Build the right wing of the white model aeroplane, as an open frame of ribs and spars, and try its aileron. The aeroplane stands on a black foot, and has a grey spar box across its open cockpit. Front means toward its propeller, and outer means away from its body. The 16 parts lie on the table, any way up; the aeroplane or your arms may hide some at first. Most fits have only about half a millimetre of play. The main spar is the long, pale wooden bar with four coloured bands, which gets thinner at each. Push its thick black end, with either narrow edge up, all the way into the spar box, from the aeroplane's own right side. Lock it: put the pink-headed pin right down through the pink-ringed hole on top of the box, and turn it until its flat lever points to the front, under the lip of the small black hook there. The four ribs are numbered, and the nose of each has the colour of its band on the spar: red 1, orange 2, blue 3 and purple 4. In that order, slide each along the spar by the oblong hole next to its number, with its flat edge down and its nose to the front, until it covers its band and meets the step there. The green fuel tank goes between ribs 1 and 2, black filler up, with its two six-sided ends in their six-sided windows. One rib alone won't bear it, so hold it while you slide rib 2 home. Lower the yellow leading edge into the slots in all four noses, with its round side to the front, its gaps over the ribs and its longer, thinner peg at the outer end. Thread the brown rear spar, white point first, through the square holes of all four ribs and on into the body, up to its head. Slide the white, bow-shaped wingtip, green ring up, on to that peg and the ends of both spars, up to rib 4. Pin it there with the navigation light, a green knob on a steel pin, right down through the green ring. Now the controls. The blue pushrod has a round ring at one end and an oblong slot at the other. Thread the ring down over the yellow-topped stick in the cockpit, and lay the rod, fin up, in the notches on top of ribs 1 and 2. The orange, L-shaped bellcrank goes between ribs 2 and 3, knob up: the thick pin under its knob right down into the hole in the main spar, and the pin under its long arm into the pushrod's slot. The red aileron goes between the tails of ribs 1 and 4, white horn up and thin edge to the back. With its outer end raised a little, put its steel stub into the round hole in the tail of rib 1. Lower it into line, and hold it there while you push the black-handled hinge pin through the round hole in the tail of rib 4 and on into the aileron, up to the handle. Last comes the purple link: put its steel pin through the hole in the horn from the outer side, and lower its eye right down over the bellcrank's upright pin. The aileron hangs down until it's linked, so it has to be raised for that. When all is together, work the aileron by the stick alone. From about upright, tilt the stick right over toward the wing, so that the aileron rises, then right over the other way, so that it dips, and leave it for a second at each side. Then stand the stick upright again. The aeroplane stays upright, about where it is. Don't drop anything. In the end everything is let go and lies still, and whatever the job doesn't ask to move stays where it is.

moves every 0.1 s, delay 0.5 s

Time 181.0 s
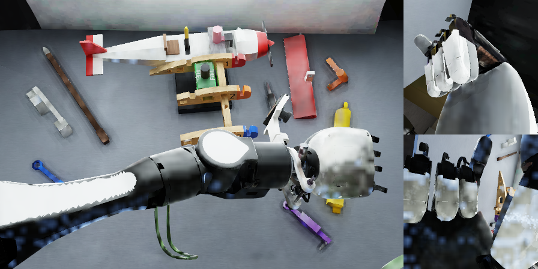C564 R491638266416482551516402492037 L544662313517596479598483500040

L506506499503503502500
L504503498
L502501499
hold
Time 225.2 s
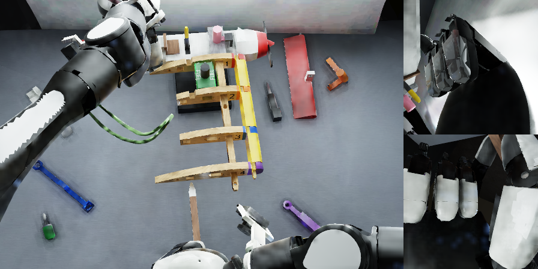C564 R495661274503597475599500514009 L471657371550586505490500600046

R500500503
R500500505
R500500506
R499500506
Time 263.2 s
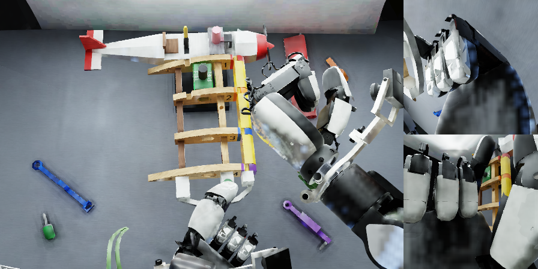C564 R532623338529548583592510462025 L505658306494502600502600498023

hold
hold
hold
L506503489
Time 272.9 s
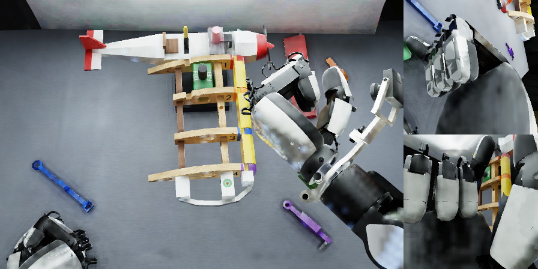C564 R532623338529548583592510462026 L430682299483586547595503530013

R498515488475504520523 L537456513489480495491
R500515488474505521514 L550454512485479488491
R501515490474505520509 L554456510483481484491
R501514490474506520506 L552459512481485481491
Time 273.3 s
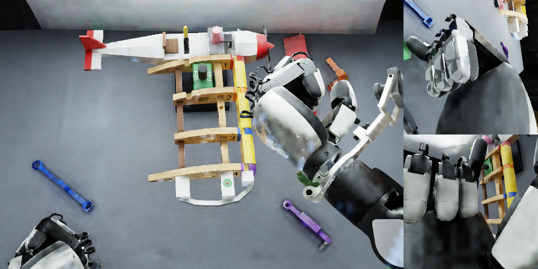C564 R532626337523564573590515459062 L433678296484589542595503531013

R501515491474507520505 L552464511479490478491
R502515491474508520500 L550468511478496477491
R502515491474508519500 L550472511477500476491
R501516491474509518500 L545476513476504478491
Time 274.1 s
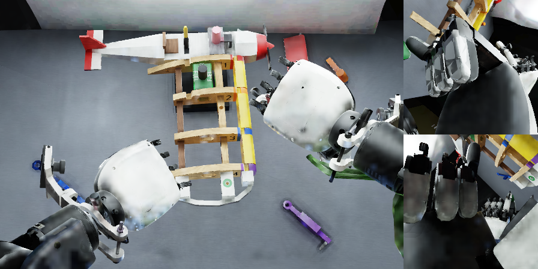C564 R530639327481598511571521433087 L470653302513599490578496563013

R498519490472510517500 L535492511482510486491
R498519490473510516500 L526500509487507490491
R497518490472511517500 L520507508490505493491
R497517491476510514500 L511514506494502496491
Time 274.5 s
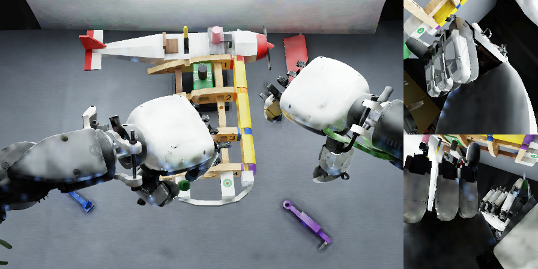C564 R530646322452584475555507416087 L490644306539577450583494556013

R497516492479508511500 L504518505
R497512492484506509500 L500512503
R497511494488504507500 L497506504
R497508495490503505500 L496503505
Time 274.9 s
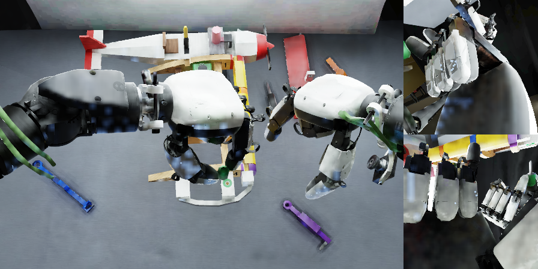C564 R529652318432559458543487411087 L502640308544556430588491547013

R497506496493502504500 L496503505
R498504497497501502500 L496502505
R498502498 L496502505
R498501499 L497502504
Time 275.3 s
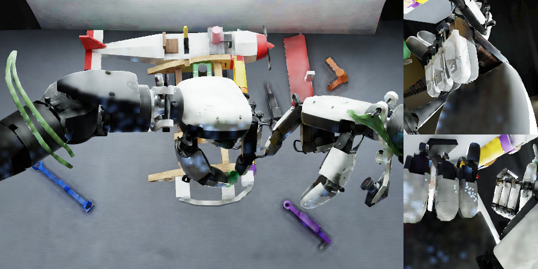C564 R529657315418533454536467413087 L505645308543550425589490544013

R498501499 L498501502
R498501499 L498501501
R498501499
hold
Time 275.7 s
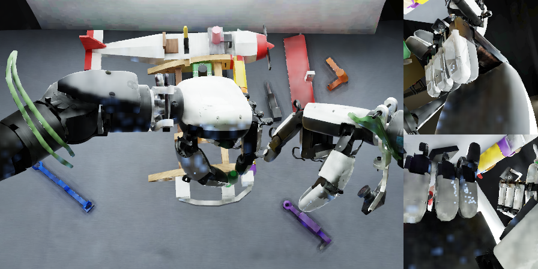C564 R528659314414523455534460415087 L505645308543550425589490545013

hold
hold
hold
L497500501
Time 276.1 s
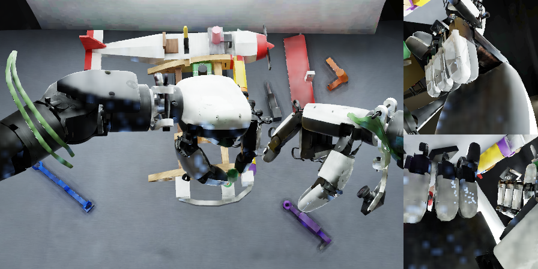C564 R528659314414523454534460415087 L505645309544551426589490545013

L494501502499500499491
L495501502
L497501502
hold
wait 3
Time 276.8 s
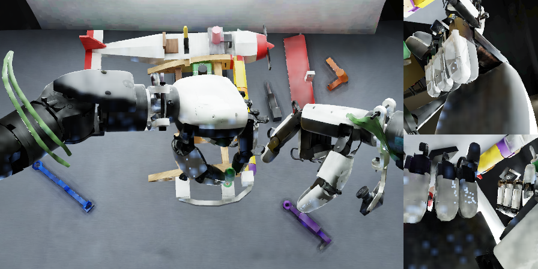C564 R528659314414523454534460415087 L504646309544550426588490546013

L502500498
L503499497
L502500497
hold
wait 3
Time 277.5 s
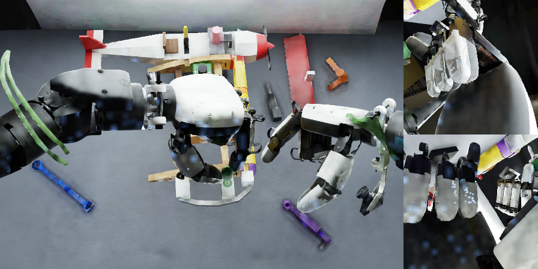C564 R528659314414523454534460415087 L503646310545550426588490546013

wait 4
L500501501
L500502501
L501502501
L501502501
L501502501
L501502500
L501502499
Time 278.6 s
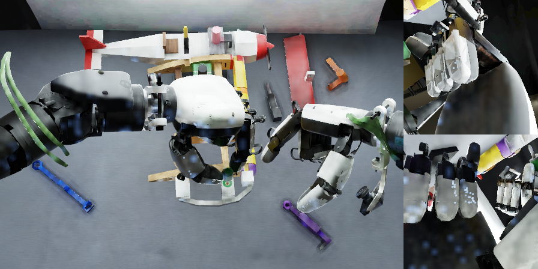C564 R528659314414523454534460415087 L503646310545550426588490546013

L501502499
L502503500
L502503500
L502503500
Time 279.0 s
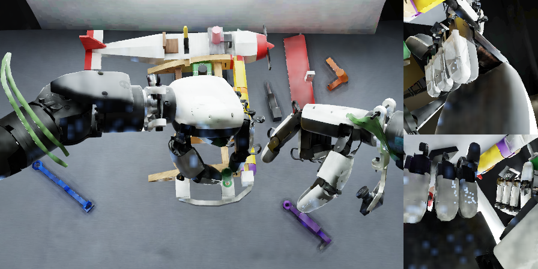C564 R528659314414523454534460415087 L503647310545550426588490546013

L501502500
L501503500
L501502500
hold
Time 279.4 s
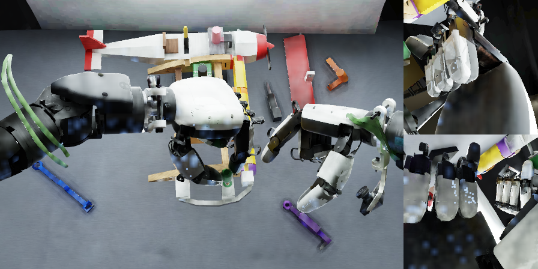C564 R528659314414523454534460415087 L503647310545550426588490546013

hold
hold
L501503500
L501505501
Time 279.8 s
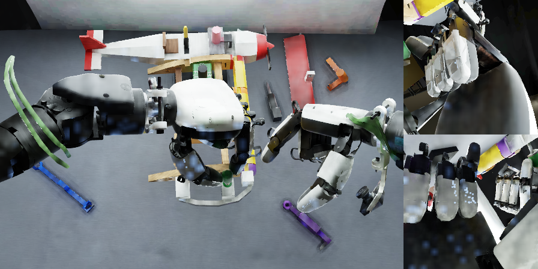C564 R528659314414523454534460415087 L503648310545550426588490546013

L500506500
L500506500
L500505500
L501506500
L501505500
L500504500
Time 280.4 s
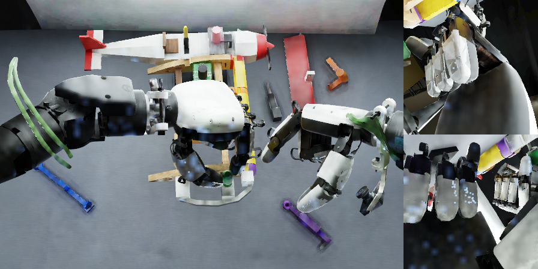C564 R528659314414523454534460415087 L504650310545550426588490546013

L500503500
L500503500
L500502500
hold
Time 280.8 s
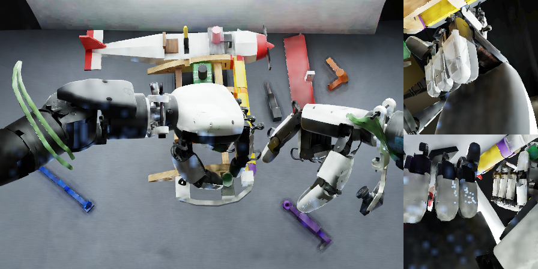C564 R528659314414523454534460415087 L504652310545550426588490546013

hold
hold
L501500499500500500519
L501500498500500500519
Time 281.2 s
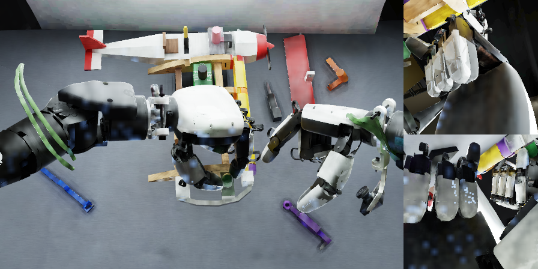C564 R528659314414523454534460415087 L504653310545549426588490546013

L501500498500500500514
L500500499500500500508
L500500500500500500506
L500500500500500500505
hold
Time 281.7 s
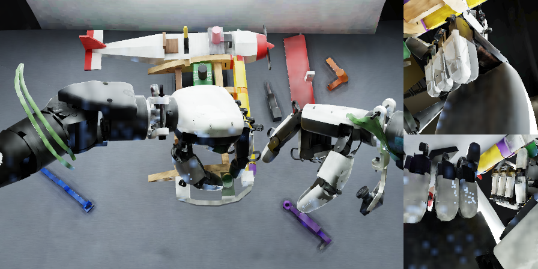C564 R528659314414523454534460415087 L504653310545549426588490546015

R500496503505498497460 L499488500
R500493507511497494460 L497477501
R499487512517496491460 L493473499500499500500
R499483514520496490460 L488475499500497501500
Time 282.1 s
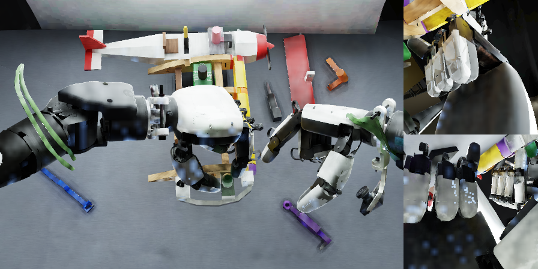C564 R528659314414523454534460415087 L504653310545550426588490547021

R497481517524494486460 L471485489496493504500
R494481517526494484466 L457494481492490506500
R488482517527491482481 L444503475490487507500
R483484515525490483500 L437509473489485508500
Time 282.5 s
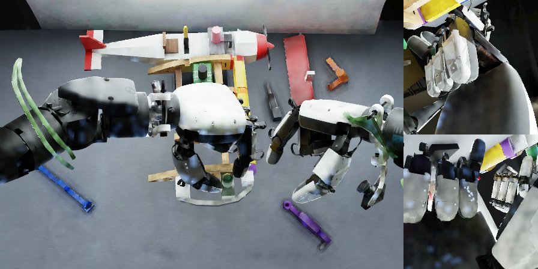C564 R528659315417531454535465413062 L504650309544549425588491546021

R478488515523487482500 L443512475489487507500
R473490514520486481500 L452512479491489505500
R465492512515486483500 L464511485493491504500
R460494511513485485500 L474510486494493503500
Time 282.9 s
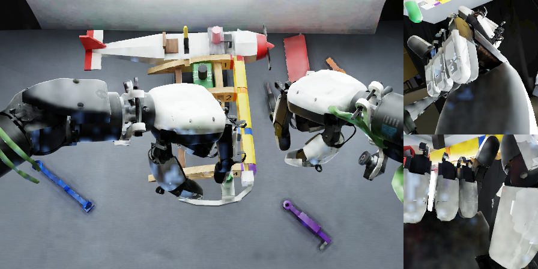C564 R527653323433565464540490409003 L495643303549543425584499554021

R454498513513483483500 L482508491496495502500
R453501516514483479500 L486506493496496502500
R454503513512486481500 L491503497498498501500
R455504509510488484500 L496501499
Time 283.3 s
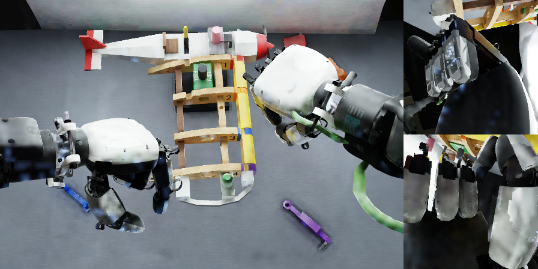C564 R523648331462591482556507417000 L475649294557538427574514566021

R464505506508491486500
R472506505507494489500
R479504504505496491500
R484503503504497493500
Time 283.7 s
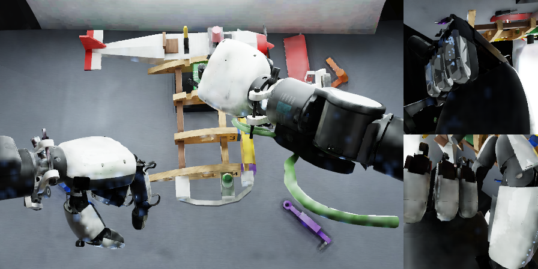C564 R510647339492600498574505433000 L469652290560536429570520569021

R490502500502499497500
R495501499
hold
hold
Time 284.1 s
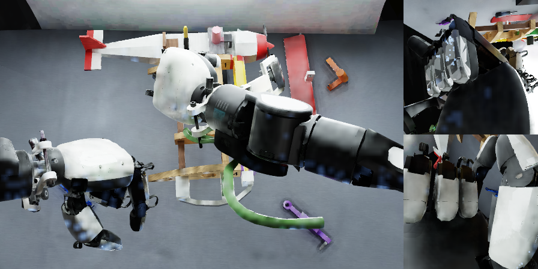C564 R498649342510599511581498442000 L468652290560535428570520569021

hold
hold
R501507501500499500514
R502515501500498500507
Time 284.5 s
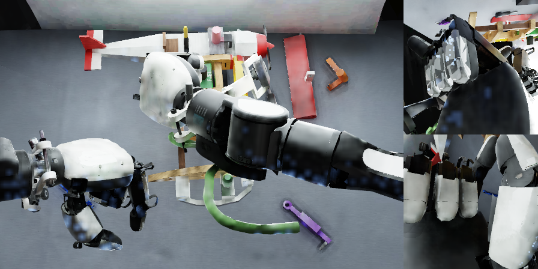C564 R495649343514598514582496443000 L468652290560535428570520569021

R503517501
R503515501
R501510501
R500507501500498500500
R499502503
R499500505
